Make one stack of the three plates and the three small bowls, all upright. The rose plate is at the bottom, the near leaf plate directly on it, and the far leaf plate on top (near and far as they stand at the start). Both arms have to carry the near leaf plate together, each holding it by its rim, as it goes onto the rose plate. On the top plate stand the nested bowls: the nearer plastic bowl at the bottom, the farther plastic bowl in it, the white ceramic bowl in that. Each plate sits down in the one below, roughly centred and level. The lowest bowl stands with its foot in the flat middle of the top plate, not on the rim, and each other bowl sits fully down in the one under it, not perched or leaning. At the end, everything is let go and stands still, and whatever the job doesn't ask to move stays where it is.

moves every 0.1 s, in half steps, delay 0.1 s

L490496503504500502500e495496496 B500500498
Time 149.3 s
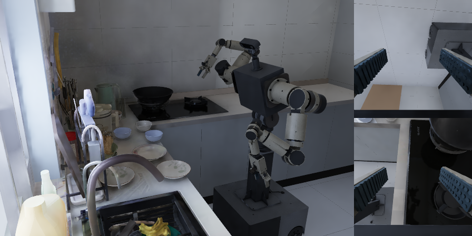C519 R545632842447582479463499593076e648581875 L615724609530595512461500592075e647677596 E500538

L460486508513498510500e486482486
L423470514525498519500e476466475
L395446520534496527500e465452469
L371416521540492534500e465442464
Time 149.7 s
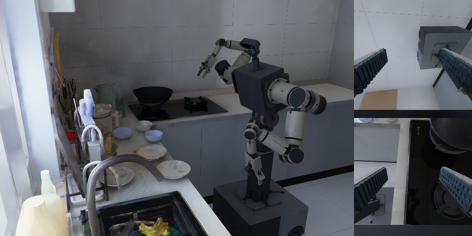C519 R545632842447582479463499593076e648581875 L595715614512593535461472588075e642669591 E500538

L358388520544490542500e465436464
L358366513544488546500e474438468
L377362506538488544500e479442472
L405378500531490536500e487456479
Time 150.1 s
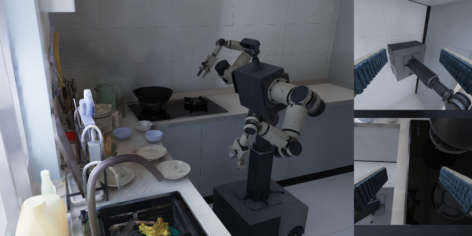C519 R545632842447582479463499593076e648581875 L566686618480575563470434569075e637658585 E500538

L445422497517494522500e494474489
L482472497505496509500e500492496
hold
hold
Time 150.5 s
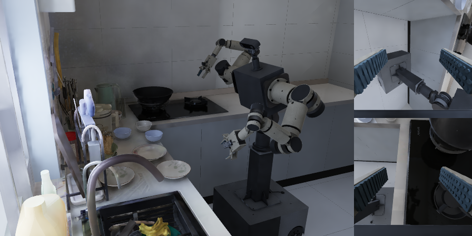C519 R545632842447582479463499593076e648581875 L562680617473570566473429565075e636654583 E500538

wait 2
R498498499e498498499
R494494500502502501500e496488494
R487488501504504502500e492478488
R478480500506504502500e487466484
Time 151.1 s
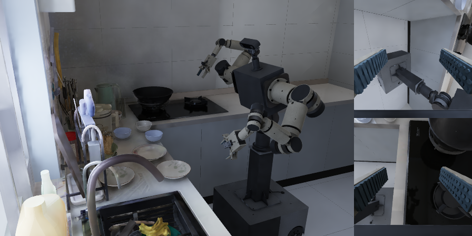C519 R544631842446582481464497593076e647578873 L562680617473570566473429565075e636654583 E500538

R474474496506504500500e480456479
R467472491508506501500e474448474
R458468485509506504500e468444467
R451466476510504502500e460438460
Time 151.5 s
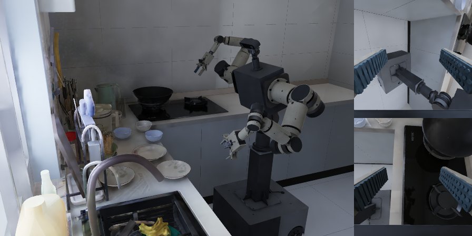C519 R535623840443582489468490594076e640566866 L562680617473570566473429565075e636654583 E500538

R445468465510502502500e452434454
R442470453509500504500e445436450
R437476438509498504500e436438444
R433484421510494502500e423438439
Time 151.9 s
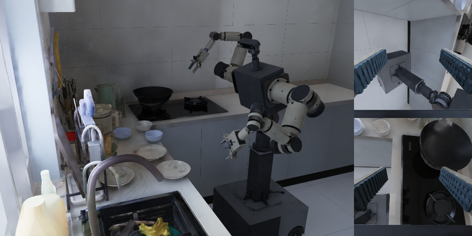C519 R521617828441580495468482593076e627553854 L561680617473570566473429565075e636654583 E500538

R431496405509492499500e414444435
R434510387505490498500e407452430
R439526369501486498500e404462429
R448542356498486495500e398474426
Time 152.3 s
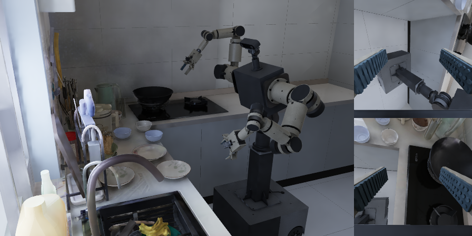C519 R506619801442581491460480589076e607544839 L561680617473570566473429565075e635654583 E500538

R462558344494484489500e393484422
R474572334490482487500e391496422
R492584328487484484500e391510423
R510594325482486480500e393522424
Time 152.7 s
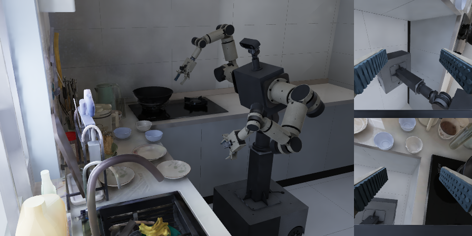C519 R502633768450584479449491586076e587543825 L561680617473570566473429565075e635654583 E500538

R529598328479488477500e396534428
R546598333478492474500e401544430
R559596338477494471500e407554432
R570590347476496469500e413562437
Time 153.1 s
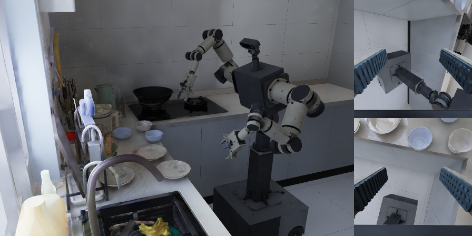C519 R510653730469586461444516581076e566552809 L562680617473570566473429565075e636654583 E500538

R579580359475502466500e424568443
R580570371476504464500e430572448
R579562385478506465500e439574454
R574552398479510466500e450574458
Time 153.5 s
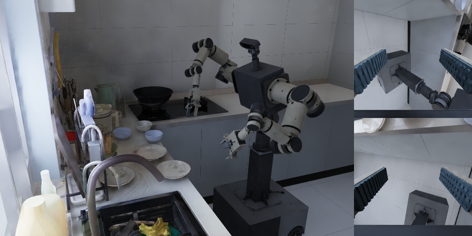C519 R529670698491582443456548576076e549569797 L562680617473570566473429565075e636654583 E500538

R569542409482512465500e457572463
R562534422483514467500e465570469
R551528432484514470500e472564473
R543524446490512472500e479556478
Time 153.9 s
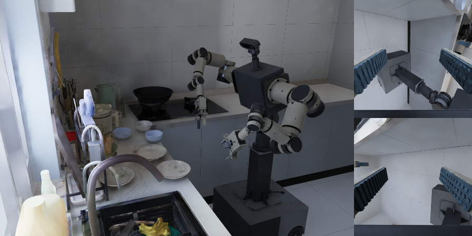C519 R540676683503575434476564573076e542581790 L562680617473570566473429565075e636654583 E500538

R534520458492510477500e483548482
R524514467492510482500e488538487
R518510477496508488500e493528491
R510506487499504493500e496516494
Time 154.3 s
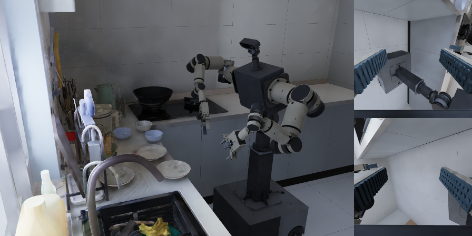C519 R546679675508571430491570571076e539590787 L562680617473570566473429565075e636654583 E500538

R502502494e498506499
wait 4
B505501500
B510503500
B514504500
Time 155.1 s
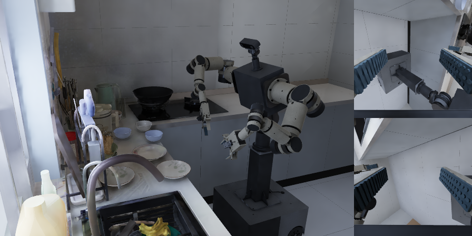C519 R546680674509571430491571570076e538591786 L561680617473570566473429565075e635654582 E500538

B518505500
B519505500
B519506500
B519506500
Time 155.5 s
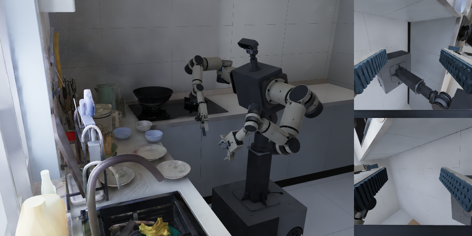C519 R542680671509571430491571570076e534591784 L557680614473570566473429565075e631654580 E500538

B519506500
B518506500
B518506500
B518506500
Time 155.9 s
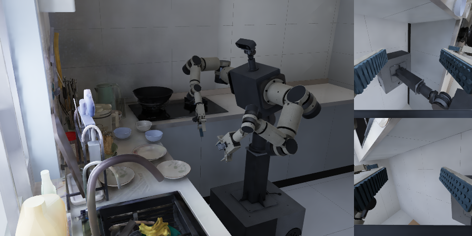C519 R538680669509571430491571570076e531591781 L554680611473570566473429565075e628654577 E500538

B519506500
B519506500
B519506500
B519506500
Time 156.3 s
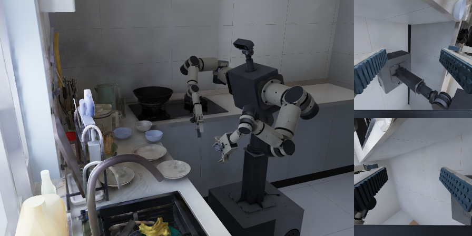C519 R534680666509571430491571570076e527591778 L550680608473570566473429565075e624654574 E500538

B519506500
B519506500
B518505500
B518505500
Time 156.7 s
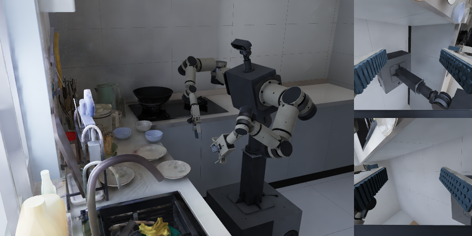C519 R530680663509571430491571570076e523591775 L546680606473570566473429565075e620654571 E500538

B518506500
B519506500
B519506500
B519506500
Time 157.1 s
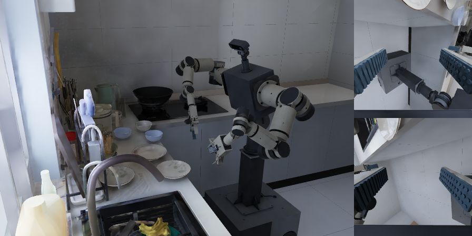C519 R527680660509571430491571570076e519591773 L542680603473570566473429565075e616654569 E500538

B519506500
B519506500
B518506500
B518506500
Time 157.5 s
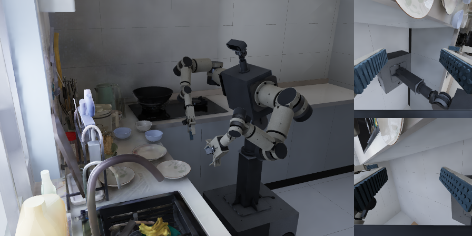C519 R522680657509571430491571570076e514591769 L537680599473570566473429565075e611654565 E500538

B518506500
B519506500
B519506500
B519506500
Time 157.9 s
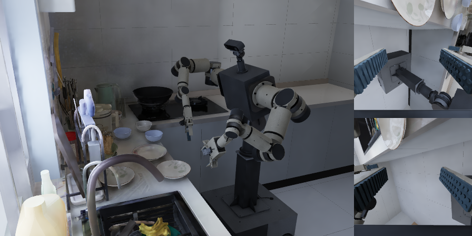C519 R519680654509571430491571570076e511591767 L534680597473570566473429565075e608654563 E500538

B519506500
B519506500
B519505500
B518505500
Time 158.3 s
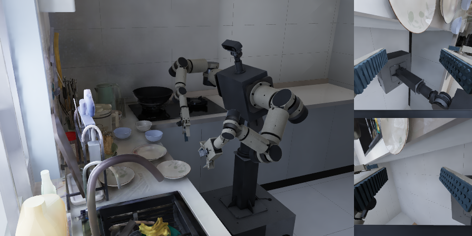C519 R514680651509571430491571570076e506591763 L529680594473570566473429565075e603654559 E500538

B518506500
B518506500
B519506500
B519506500
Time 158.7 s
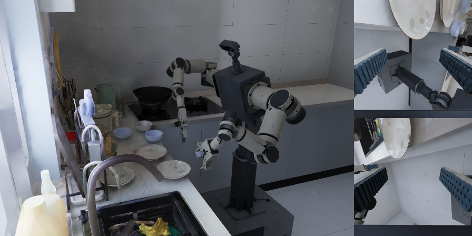C519 R510680648509571430491571570076e502591761 L525680591473570566473429565075e599654557 E500538

B519506500
B519506500
B519506500
B518506500
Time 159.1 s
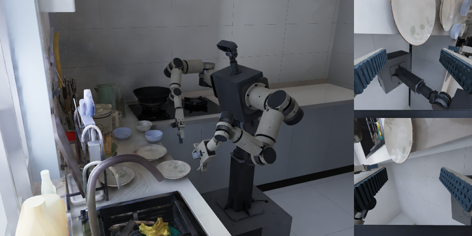C519 R506680645509571430491571570076e498591758 L521680588473570566473429565075e595654554 E500538

B518506500
B518506500
B519506500
B519506500
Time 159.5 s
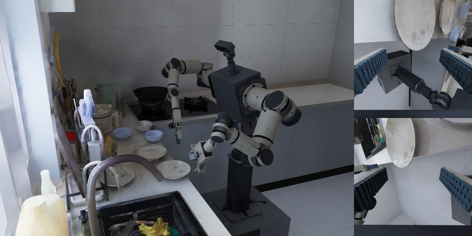C519 R502680642509571430491571570076e494591755 L517680585473570566473429565075e591654551 E500538

B519506500
B519506500
B519505500
B514504500
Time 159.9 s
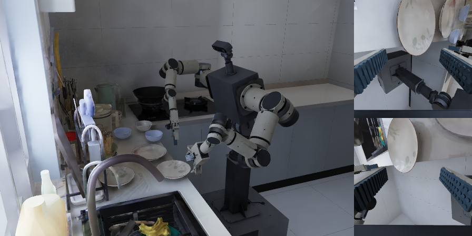C519 R498680640509571430491571570076e491591752 L513680582473570566473429565075e588654548 E500538

B509503500
hold
hold
hold
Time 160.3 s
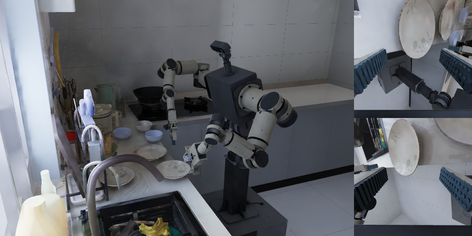C519 R497680639509571430491571570076e489592751 L512680581473570566473429565075e586654547 E500538

hold
R496510494500500500460 L494510498500500500460
R492518488500500500460 L488518497500500500460
R493514491499500502460 L492514499500502500460
R493516491499500502478 L491516496500502500475
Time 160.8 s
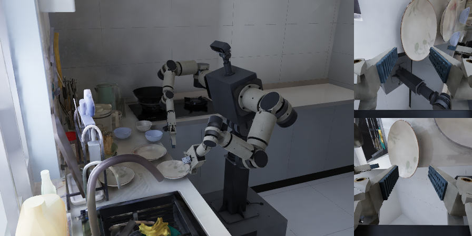C519 R496682637508571430491571570033e489594749 L511682581473570566474429565034e585654548 E500538

R493520486500498500493 L487520495500500500491
R494514489 L492516499
R493514491 L492516499
R490520487 L488520497
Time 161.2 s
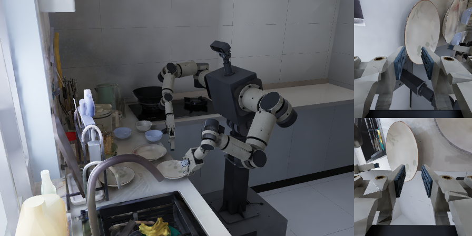C519 R494685634509571430491571570026e490598747 L508686580473570566474429565026e584654549 E500538

R493516491 L490514498
R496516490 L492516499
R495520487 L491520501
R497518490 L492518503
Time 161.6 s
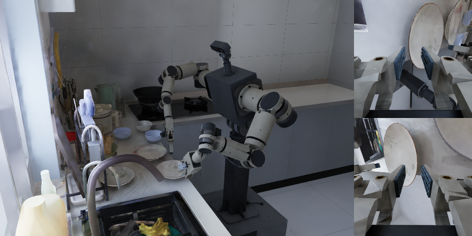C519 R492689632509571430491571570026e491603745 L506690580473570566474429565026e583655550 E500538

R499516491 L495516507
R499516491 L497514507
R501514492 L497514507
R502512494 L498512506
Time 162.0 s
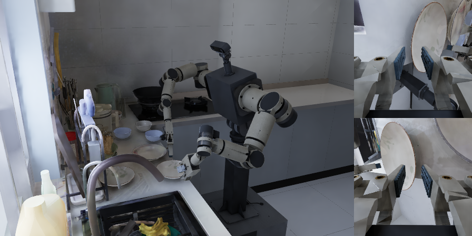C519 R492693629509571430491571570026e492607743 L505694581473570566474429565026e583656551 E500538

R500510494 L500510506
R501510492 L497510507
R503510493 L497508507
R500508494 L498508506
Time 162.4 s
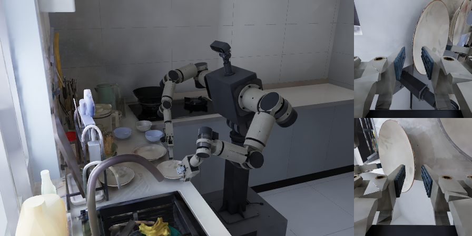C519 R492695628509571430491571570026e493609741 L504695583473570566474429565026e583657552 E500538

R500508496 L498508506
R502508496 L500506506
R502506496 L498504504
R502504496 L498504504
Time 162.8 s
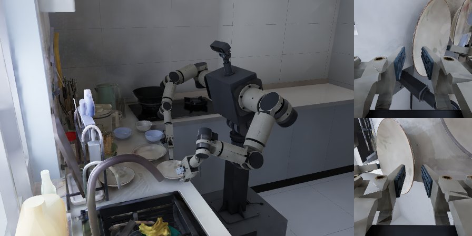C519 R493696627509571430491571570026e494611740 L504697584473570566474429565026e583658552 E500538

R502504496 L498504504
R500504496 L498504504
R500504496 L498504504
R501504498 L498504504
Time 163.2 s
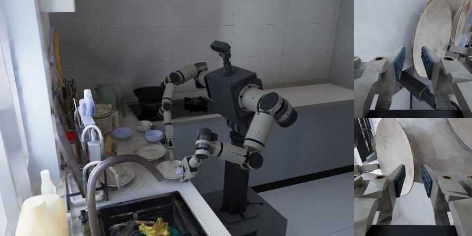C519 R493697626509571430491571570026e495612740 L504697584473570566474429565026e582658553 E500538

R501504498 L499504502
R502504496 L499504502
R502504496 L500504504
R499504497 L500504504
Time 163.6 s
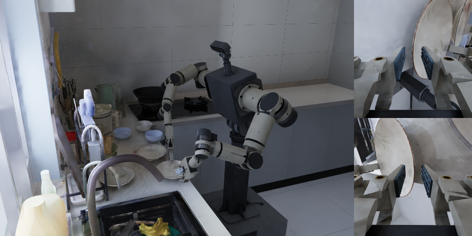C519 R493698625509571430491571570026e495613739 L504698585473570566474429565026e582659553 E500538

R499504497 L499504502
R502504496 L499504502
R502504496 L498504504
R501504498e495512502 L498504504
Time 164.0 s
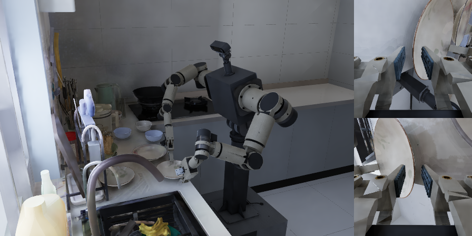C519 R493698625509571430490571570026e495614739 L503699586473570566474429565026e582659553 E500538

Re494510504
hold
hold
hold
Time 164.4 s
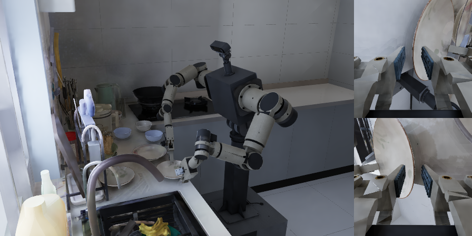C519 R493699625509571430491571570026e495615739 L503699586473570566474429565026e582660554 E500538

hold
hold
R500500500500500500474 L500500500500500500474
R500500500500500500474 L500500500500500500474
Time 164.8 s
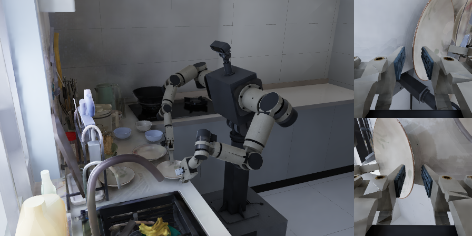C519 R493698625509571430491571570009e495615739 L503699586473570566473429565010e582660554 E500538

R500500500500500500486 L500500500500500500485
hold
hold
hold
R499488502 L499488502
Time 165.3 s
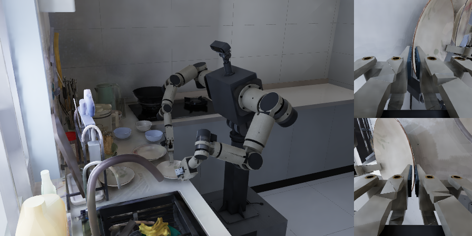C519 R493698624509571430491571570004e495614739 L503699586473570566473429565005e582659554 E500538

R497474501 L498474504
R488462514 L488460514
R480454528 L478454528
R472450538 L471452540
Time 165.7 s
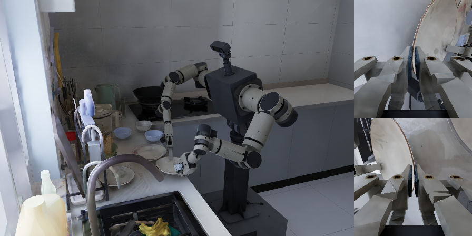C519 R490690629509571430491571570003e492607743 L500690590473571566473429565004e578656554 E500538

R466452547 L466452547
R479472526 L480472527
R491492505 L495494507
hold
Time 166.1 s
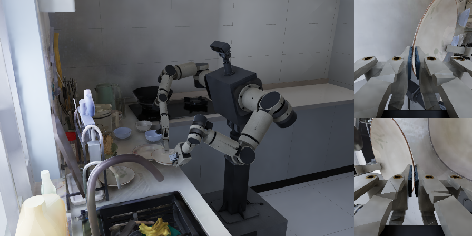C519 R486685634508571430491571570003e488601749 L496685595474571566474429565004e574654556 E500538

hold
hold
R494500509 L494500509
R486500518 L486500518
R483500521 L483498521
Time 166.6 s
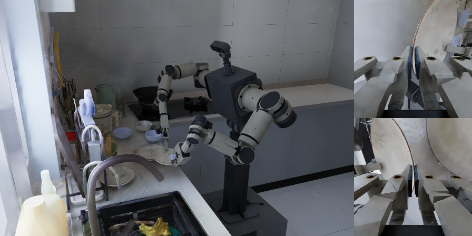C519 R484685637509571430491571570003e486601751 L494685598474571566474429565004e573654558 E500538

R483500521 L485498522
R485500522 L485500522
R485500522 L484500524
R486500518 L485498520
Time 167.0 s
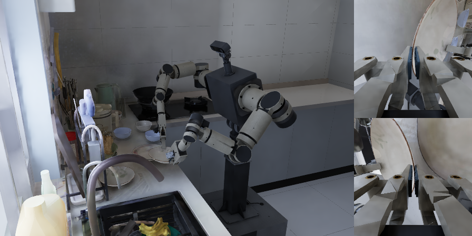C519 R481685641509571430491571570003e483600754 L491686602474571566474429565004e570653560 E500538

R486498518 L486498518
R483498521 L485500522
R482500523 L485500522
R485500522 L485498522
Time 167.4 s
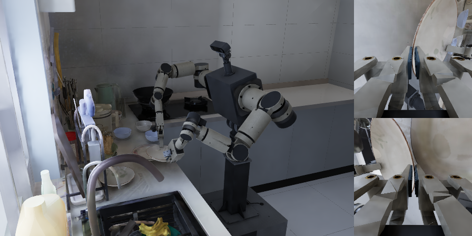C519 R478685646509571430491571570003e480600759 L488685607474570566474429565004e567653564 E500538

R483500521 L485498522e483500526
R483500521 L484500524e483502526
R486500518 L485500520
R485498520 L486498518
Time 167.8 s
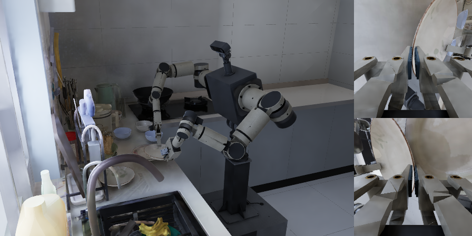C519 R474685650509571430491571570003e478599764 L484685612474570566474429565004e564652567 E500538

R485498522 L485498522
R483500521 L485500522
R483500521 L485500522
R485500522 L484498524
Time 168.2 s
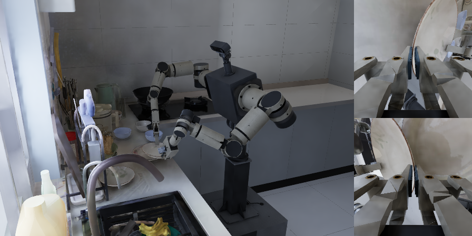C519 R471685655509571430491571570003e476599767 L481686616473570566474429565004e562651570 E500538

R485500522 L484498524
R486500518 L486498518
R486502518 L486500518
R485504522 L485504522e487498527
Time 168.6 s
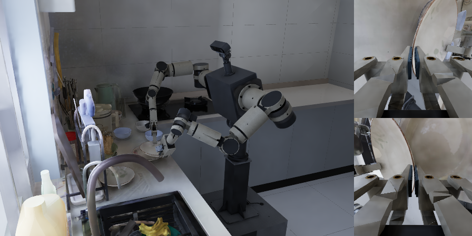C519 R468685659509571430491571570003e474599771 L478686620474571566474429565004e559650573 E500538

R485504522 L485504522e486498529
R485504522 L484502524
R483504521 L485504522
R484504519 L487504523
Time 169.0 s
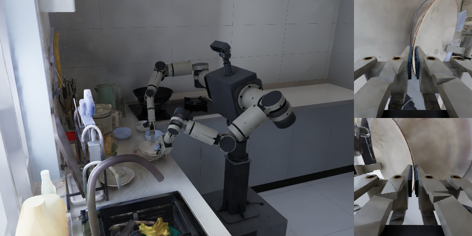C519 R464686664509571430491571570003e472600776 L474687625473571566474429565004e557648578 E500538

R486504518 L488502519
R490506515 L490504515
R490508513 L490508513
R494508509 L494506509
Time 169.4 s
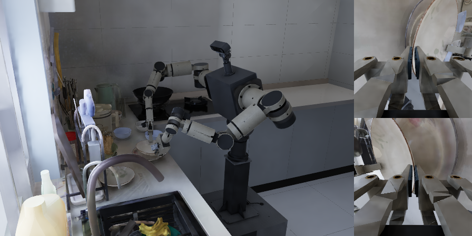C519 R462688667509571430491571570003e471601779 L472688629474571566474429565004e555647581 E500538

R494508509 L494506509
R494508510 L494508510
R494508509 L494506509
R495508507 L494506509
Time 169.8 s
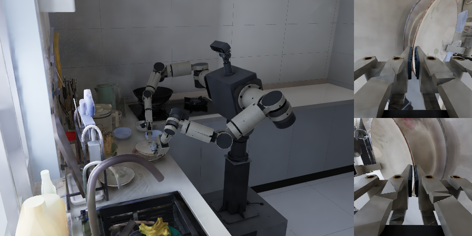C519 R461690669509571430491571570003e470603780 L471690630474571566474429565004e554647582 E500538

R495506507 L494506509e496500516
R496504505 L496504505
R496504505 L496502505
R496506505 L498504506
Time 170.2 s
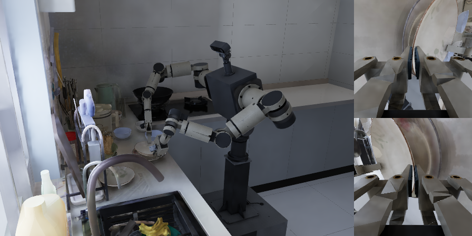C519 R460691670509571430491571570003e470604781 L470691632474571566474429565004e554647584 E500538

R499506504 L499506504
R499504504 L497504503
R497504503 L497504503
R497504503 L499504504
